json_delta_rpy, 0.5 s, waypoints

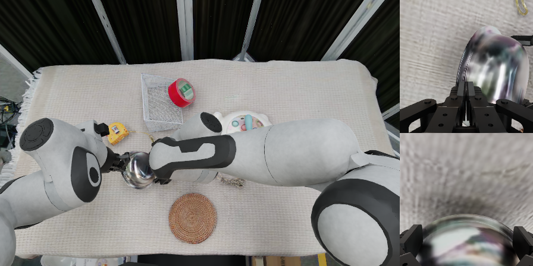R 413 191 27, -23 57 -79, -93 -36 0, 85. L 384 271 120, 7 -15 -99, 37 -91 17, 1. Camera 224 6 850, 38 4 -93, 9 -100 -1

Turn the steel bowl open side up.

{"right": {"position": {"x": 1.0, "y": -2.4, "z": 2.4}, "rotation": {"roll": 7.4, "pitch": 2.7, "yaw": 0.5}, "grip": 0.99}, "left": {"position": {"x": 13.6, "y": -41.0, "z": 13.7}, "rotation": {"roll": 11.2, "pitch": 5.0, "yaw": 0.5}, "grip": 0.00}}
